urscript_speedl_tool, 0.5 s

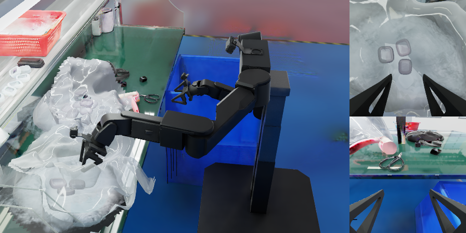R 2 1103 1809, -91 39 14, 14 -1 99, 99. L -314 918 1053, -56 76 -31, -28 18 94, 67. Camera 1107, 0 56 83, 100 0 0

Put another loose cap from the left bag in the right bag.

speedl(in_tool([0.000, 0.000, 0.000, 0.00, 0.00, 0.00]), a=5) # right
rq_move(0) # right
speedl(in_tool([-0.001, -0.011, -0.002, 0.02, -0.01, 0.00]), a=5) # left
rq_move(81) # left
